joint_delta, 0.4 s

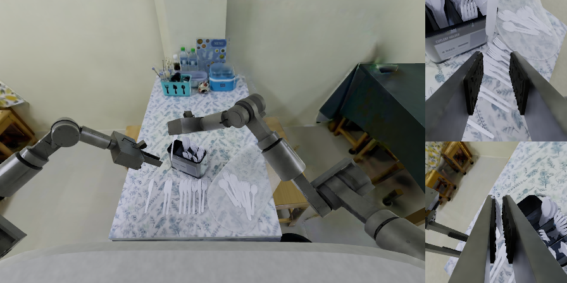R joints 152 -101 -127 -64 39 69 22, 592 136 323, 46 63 -63, 51 -77 -40, 5. L joints -115 -64 129 -106 -60 71 8, 517 217 223, 14 -66 -73, -81 -50 29, 24. Torso joints 359. Base. Head 0 49. Camera 61 2 868, 66 0 -76, 0 -100 0

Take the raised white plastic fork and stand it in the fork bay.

R523515456458441495362497 L500500500500500500500501 B500500500 E500499
